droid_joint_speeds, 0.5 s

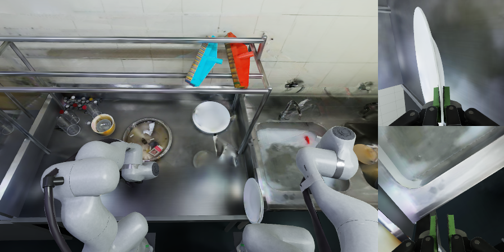R joints -5 -40 -28 -149 -27 113 14, 289 -550 308, 0 -15 -99, -49 -86 13, 15. L joints 40 14 -39 -155 92 119 -78, 371 464 66, 14 80 -59, 3 -60 -80, 6. Camera -97 35 1250, 57 -1 -82, -1 -100 0

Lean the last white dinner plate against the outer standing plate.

[0.00, 0.00, 0.00, 0.00, 0.00, 0.00, 0.00, 0.83, -0.14, -0.55, -0.09, -0.07, -0.86, 0.45, 0.63, 1.00]
